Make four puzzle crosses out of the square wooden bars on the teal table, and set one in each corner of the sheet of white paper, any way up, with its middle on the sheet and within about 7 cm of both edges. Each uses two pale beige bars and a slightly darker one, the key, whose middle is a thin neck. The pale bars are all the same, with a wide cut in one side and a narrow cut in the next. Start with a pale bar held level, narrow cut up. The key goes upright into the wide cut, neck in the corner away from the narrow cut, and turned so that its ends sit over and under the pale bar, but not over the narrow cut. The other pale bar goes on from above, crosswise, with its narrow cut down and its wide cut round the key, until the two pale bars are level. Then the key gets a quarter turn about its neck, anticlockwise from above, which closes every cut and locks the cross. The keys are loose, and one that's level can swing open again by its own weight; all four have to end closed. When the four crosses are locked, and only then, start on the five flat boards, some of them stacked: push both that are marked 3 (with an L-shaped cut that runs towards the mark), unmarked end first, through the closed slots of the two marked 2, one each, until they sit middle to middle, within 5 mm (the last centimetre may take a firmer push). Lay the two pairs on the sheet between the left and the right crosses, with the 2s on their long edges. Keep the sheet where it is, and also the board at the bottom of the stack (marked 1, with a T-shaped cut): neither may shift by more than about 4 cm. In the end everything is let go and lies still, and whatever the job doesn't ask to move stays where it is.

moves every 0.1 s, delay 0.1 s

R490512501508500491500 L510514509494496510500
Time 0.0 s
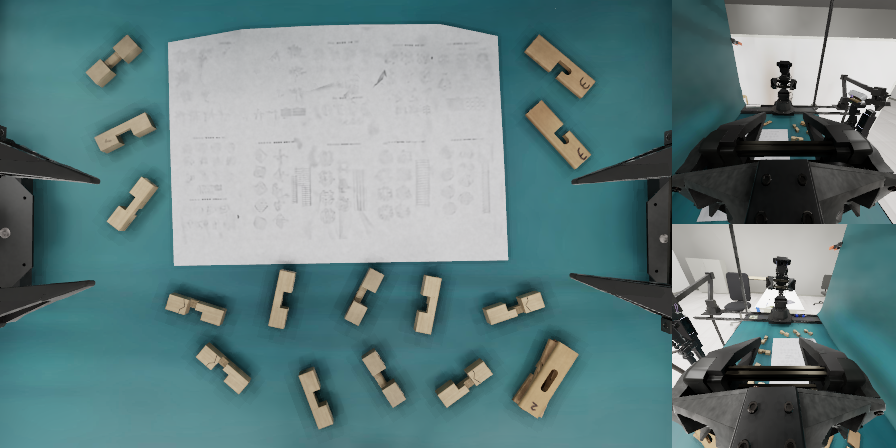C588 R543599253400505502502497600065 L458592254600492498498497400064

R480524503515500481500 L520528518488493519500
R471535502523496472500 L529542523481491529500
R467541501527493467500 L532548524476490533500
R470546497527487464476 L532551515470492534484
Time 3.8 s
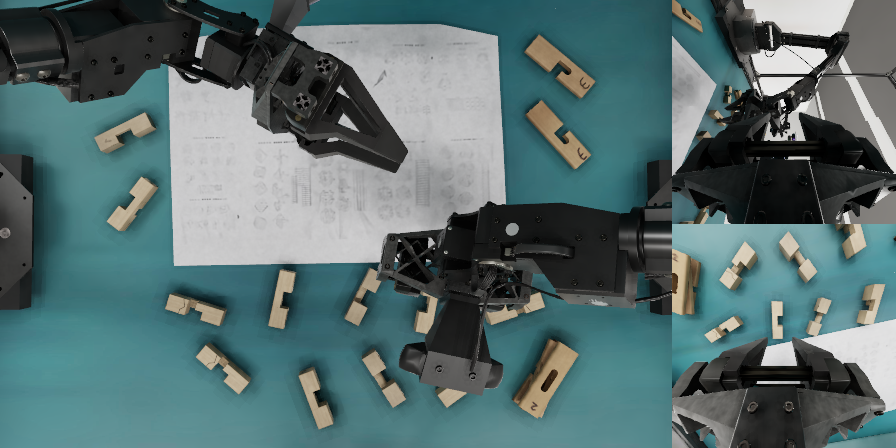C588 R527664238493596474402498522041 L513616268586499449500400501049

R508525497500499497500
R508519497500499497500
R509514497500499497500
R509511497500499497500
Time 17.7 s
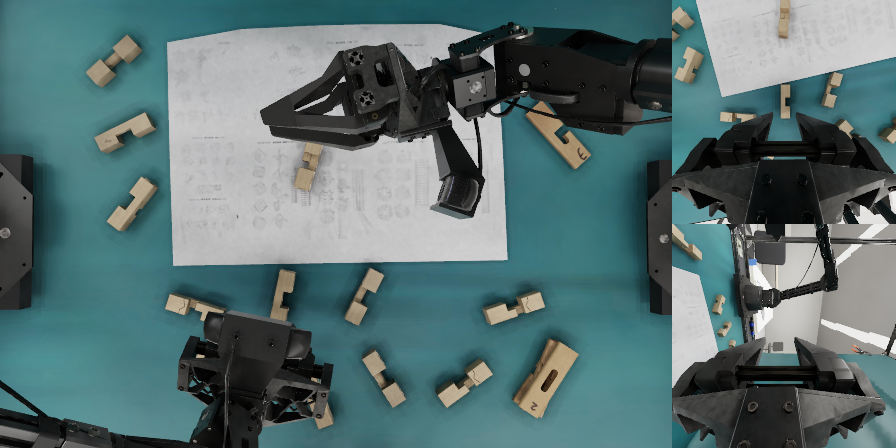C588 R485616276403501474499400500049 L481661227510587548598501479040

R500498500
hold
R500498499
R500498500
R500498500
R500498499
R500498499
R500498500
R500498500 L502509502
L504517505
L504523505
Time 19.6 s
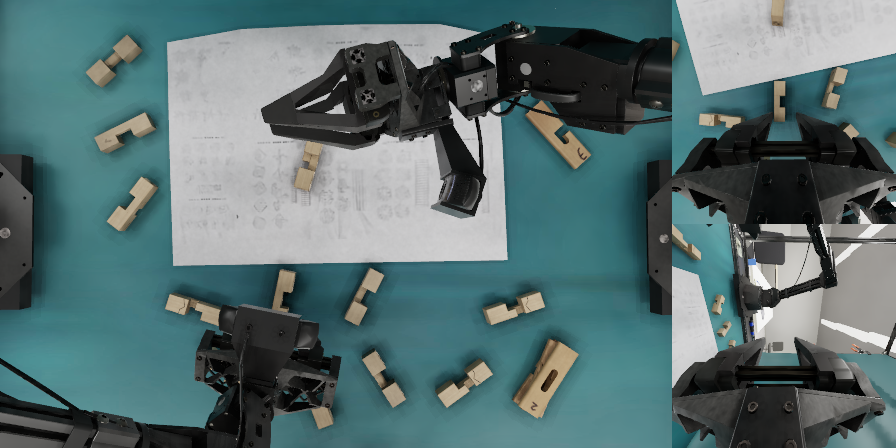C588 R485616276403501475499400500049 L483670227512587547598498480040

L494511504501500503500
L494511505501500503500
L494510505501500503500
L495508504
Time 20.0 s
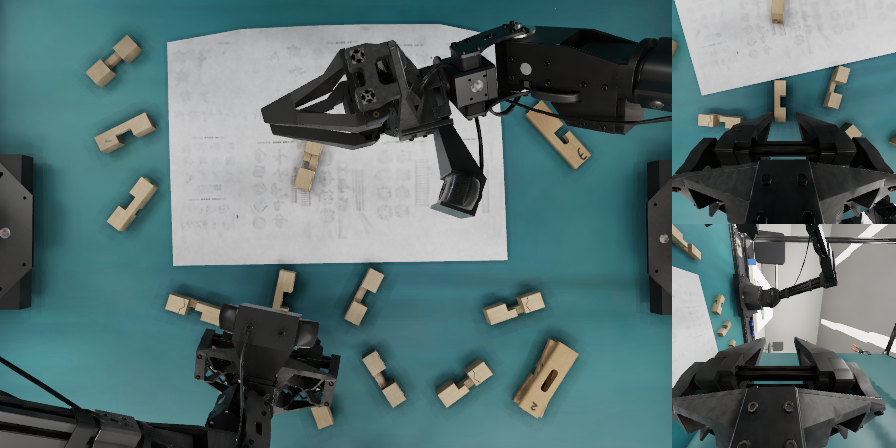C588 R485616276403501475499400500049 L483671227511587547598499479040

L497505502
L498503501
hold
hold
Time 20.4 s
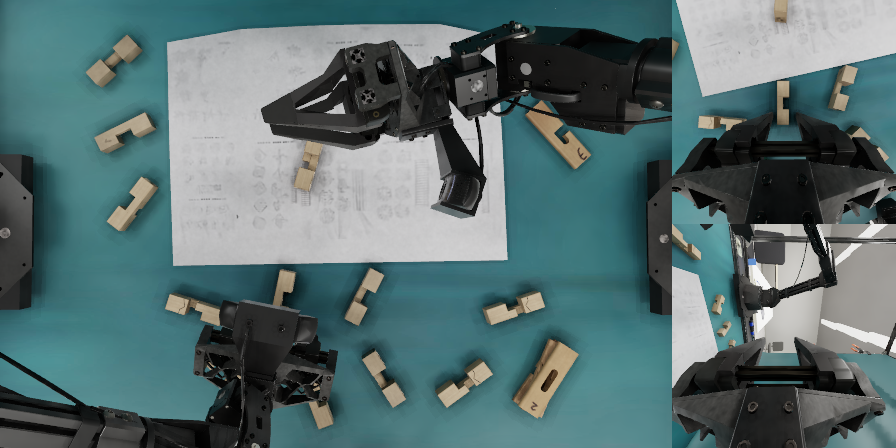C588 R485616276403501475499400500049 L482672228510587548598500479040

hold
L500501500500500500461
L501499500500500500461
L500500500500500500474
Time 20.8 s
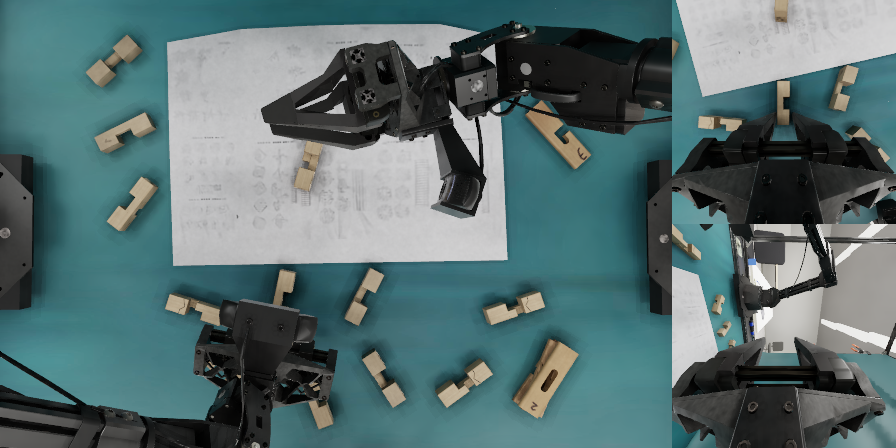C588 R485616276403501475499400500049 L482673228510587548598500480023

L500500500500500500482
L501499500500500500482
L501499500500500500482
L501477502
L502455503
L506427512500501498490
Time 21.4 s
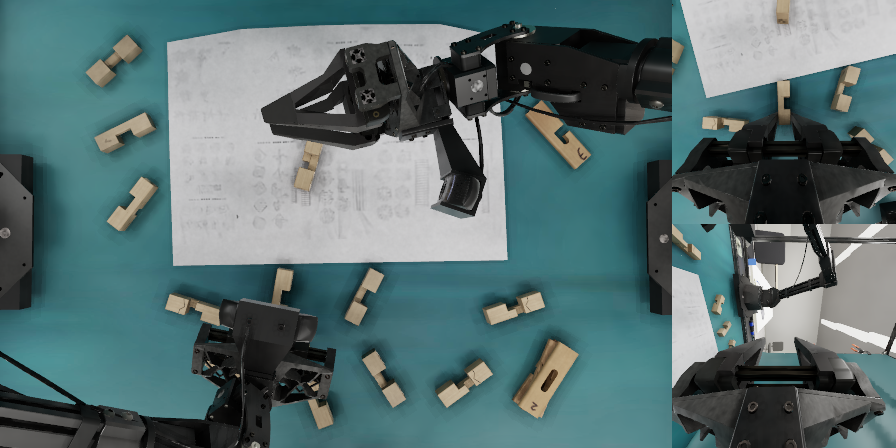C588 R485616276403501475499400500049 L481671229508587549598503479019

L509412520499502496490
L505408531498502496490
L500409537498502497490
L494414542499502497490
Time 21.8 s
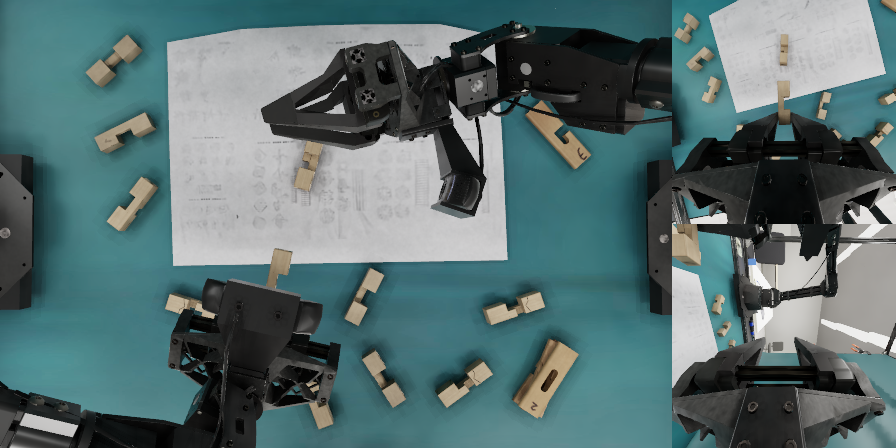C588 R485616276403501475499400500049 L482645237509587549597504476019

L490418544499503496490
L493439541499502496490
L498459537499501496490
L502478522499500497490
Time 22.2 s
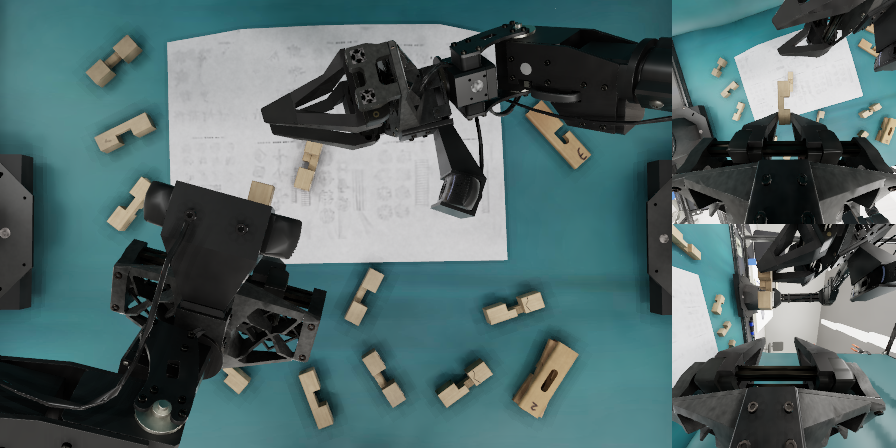C588 R485616276403501475499400500049 L480622252511587548596503473019

L503486509500500497490
L503489501500501497490
L503490498500501497490
L503490498500501497490
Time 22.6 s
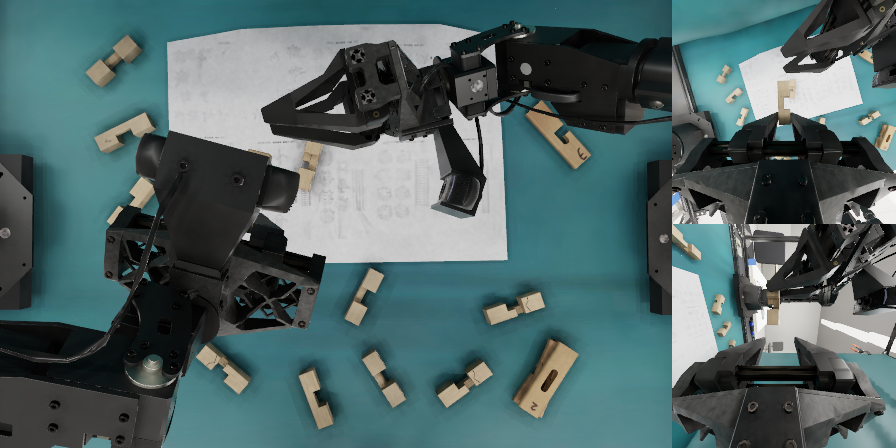C588 R485616276403501475499400500049 L480620257510587548596503474019

L504490497500501496490
L503493498500501497490
L502495498
L501497498
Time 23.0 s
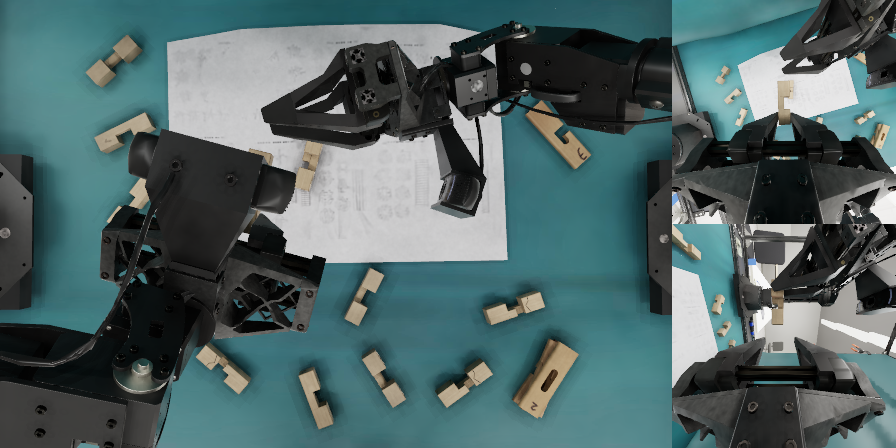C588 R485616276403501475499400500049 L481618257512587547596501473019

hold
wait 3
L502498503500501500490
L504495505501502501490
L505495510
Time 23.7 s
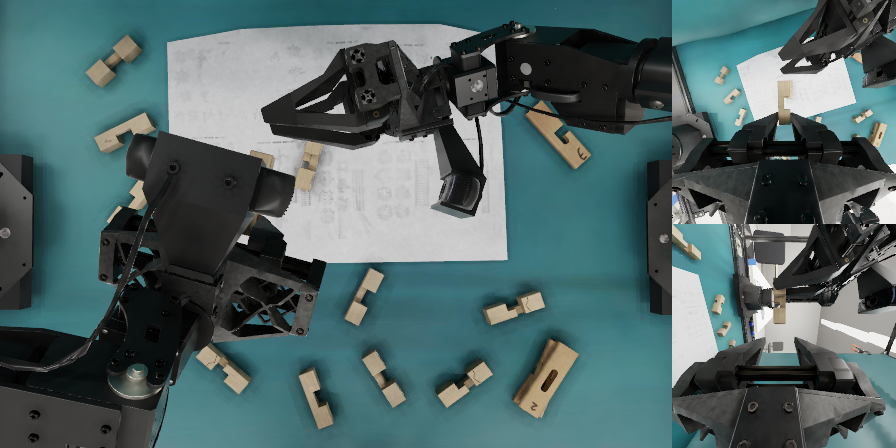C588 R485616276403501475499400500049 L481617256514587547596500472019

L504498513
L503501516
L503503517
L503503516
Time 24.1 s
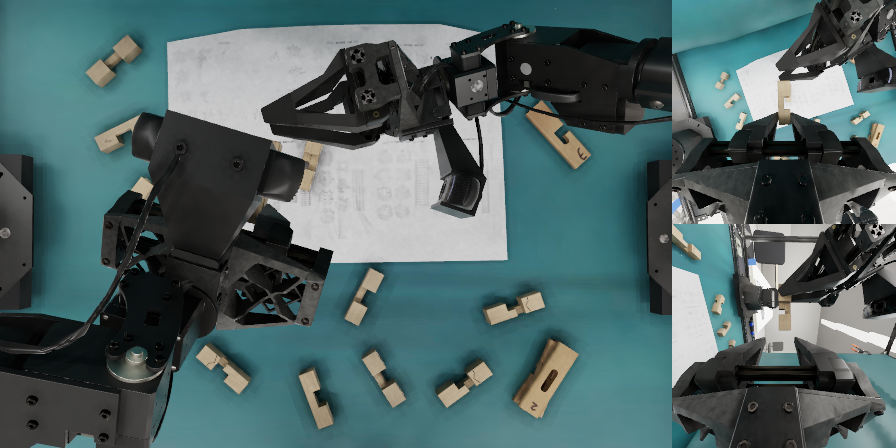C588 R485616276403501475499400500049 L482615259514587548596500470019

L503502515
L503502512
L503503510
L502504508
